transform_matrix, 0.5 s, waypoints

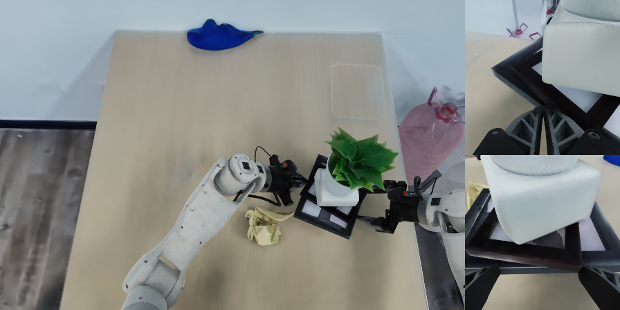R 423 -320 120, 30 72 -63, 92 -39 0, 80. L 491 -154 117, 20 -79 -58, -97 -25 1, 0. Camera 20 28 1194, 46 2 -89, 2 -100 -1
right matrix: 0.247 0.921 0.303 0.423 0.576 -0.391 0.718 -0.320 0.779 -0.003 -0.627 0.120; gripper: 0.080
left matrix: 0.157 -0.968 0.195 0.491 -0.560 -0.250 -0.790 -0.154 0.813 0.015 -0.581 0.117; gripper: 0.000

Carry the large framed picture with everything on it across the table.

right matrix: 0.237 0.917 0.319 0.424 0.549 -0.398 0.735 -0.330 0.802 0.001 -0.598 0.109
left matrix: 0.118 -0.984 0.133 0.476 -0.543 -0.176 -0.821 -0.198 0.831 0.025 -0.555 0.109
